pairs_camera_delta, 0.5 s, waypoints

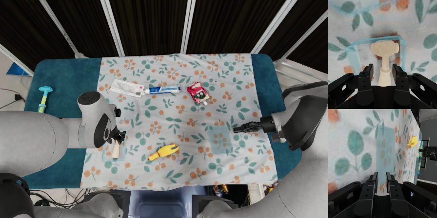R 359 103 860, -87 25 43, -49 -29 -82, 16. L -230 149 824, 2 57 82, 100 4 -4, 36. Camera 869, 1 -37 -93

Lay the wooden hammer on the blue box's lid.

R: position x=+58 y=-26 z=-54 rotation rx=+0.0 ry=+7.4 rz=-2.0 | L: position x=+5 y=+6 z=+18 rotation rx=+1.1 ry=+0.7 rz=-1.1
